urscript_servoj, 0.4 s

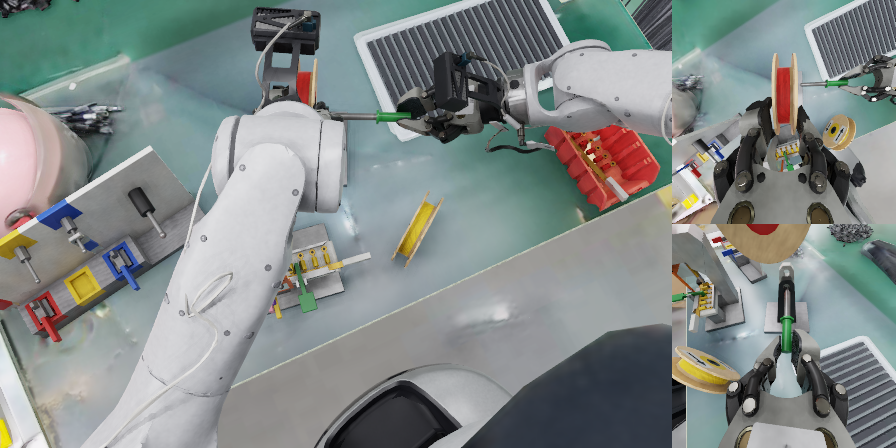R joints -14 -11 -16 -90 -31 -28 -22, 445 -298 131, 58 72 -38, 78 -63 0, 13. L joints 21 -97 -33 -77 52 21 -79, 489 -158 253, 45 -37 -81, -66 -75 -2, 28. Camera 224 2 891, 20 -16 -97, -62 -78 0
servoj([-0.2475, -0.1962, -0.2841, -1.5651, -0.5461, -0.4870, -0.3758]) # right
rq_move(227) # right
servoj([0.3732, -1.6893, -0.5803, -1.3513, 0.9033, 0.3714, -1.3750]) # left
rq_move(195) # left

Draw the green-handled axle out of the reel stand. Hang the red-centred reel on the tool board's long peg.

rq_move(255) # right
servoj([0.2852, -1.4031, -0.5823, -1.5189, 0.6747, 0.0279, -1.4140]) # left
rq_move(255) # left
